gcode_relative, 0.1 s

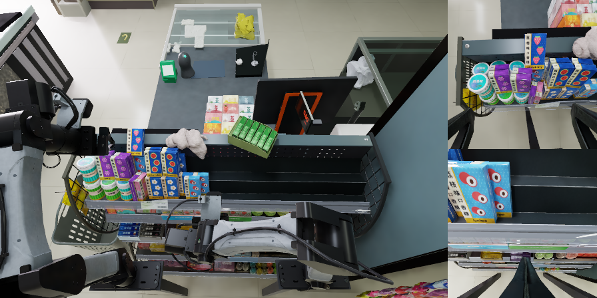R 161 18 83, 71 -2 -71, -1 -100 2, 0. L 277 323 312, 51 -1 -86, -2 -100 0, 98. Camera -80 -27 825, 54 1 -84, -1 -100 -2

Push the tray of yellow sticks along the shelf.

T1 G91 G1 X-5.2 Y2.4 Z-13.1 A-0.1 B-0.5 C0.2 S0.0
T2 G91 G1 X0.0 Y0.0 Z0.0 A0.0 B0.0 C0.0 S98.1
